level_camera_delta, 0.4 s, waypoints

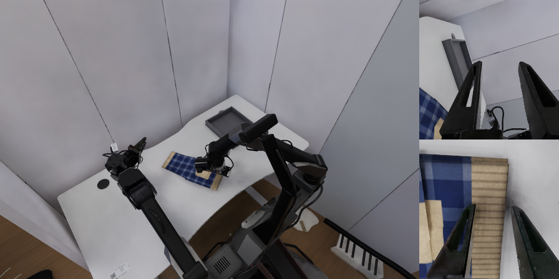R 41 998 654, 11 94 32, 92 1 -38, 34. L -302 783 680, 38 -4 92, 25 -96 -15, 34. Camera 1019, -1 75 66, 100 2 0

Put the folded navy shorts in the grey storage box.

R502504501500500499466 L500500500500500500501
